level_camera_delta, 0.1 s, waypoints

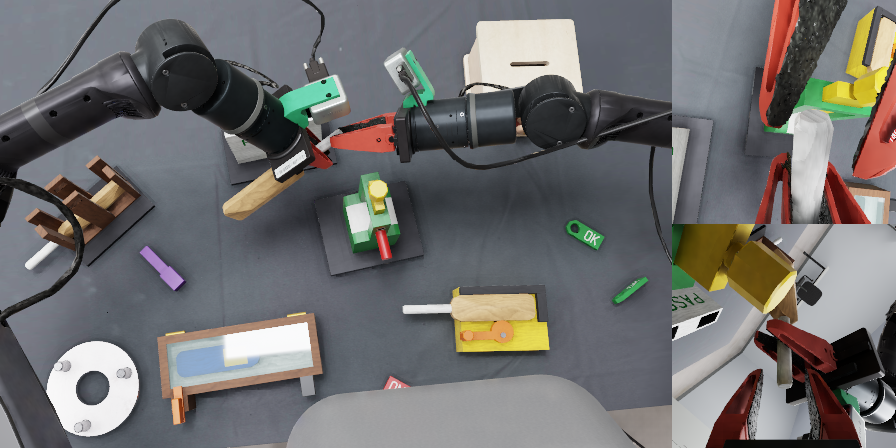R 13 656 249, -97 26 0, -21 -77 -60, 34. L -20 686 237, 56 83 -9, 28 -29 -92, 12. Camera 921, 0 98 22, 100 0 0

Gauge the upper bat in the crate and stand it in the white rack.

R495503499499501500499 L500500500500500500488
